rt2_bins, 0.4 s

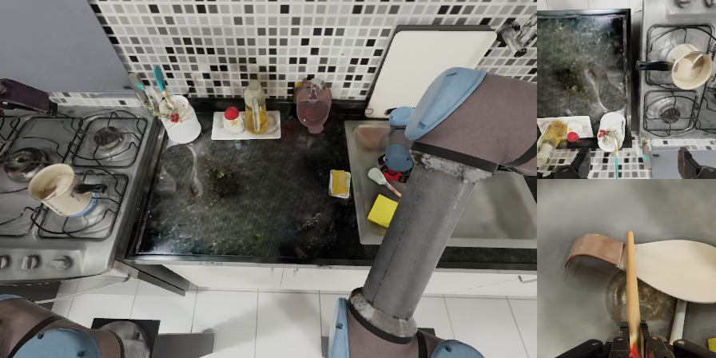R 559 -524 40, -23 -39 -89, -86 51 1, 13. L 376 385 603, 45 -1 -89, 3 100 1, 88. Camera 64 -28 944, 48 2 -88, 3 -100 -1

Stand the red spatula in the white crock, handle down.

0 122 118 144 128 128 128 254 128 128 128 128 128 128 0
